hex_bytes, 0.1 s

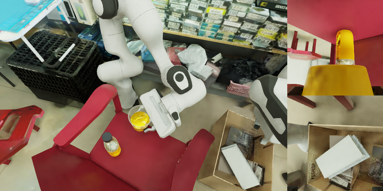R 476 608 216, -9 89 -45, 33 45 83, 78. L 0 601 263, -86 31 -39, 42 2 -91, 66. Camera 997, 1 84 54, 100 -1 0

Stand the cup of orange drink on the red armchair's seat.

8008008008008008000018A08288327AD7F77DB314
